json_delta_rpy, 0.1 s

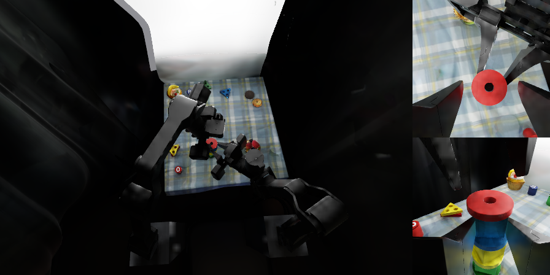R 323 -5 100, 63 74 -23, 76 -65 0, 27. L 331 6 153, -8 -40 -91, -98 22 -1, 56. Camera 51 33 875, 38 -1 -93, -5 -100 -1

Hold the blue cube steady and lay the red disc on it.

{"right": {"grip": 0.27}}
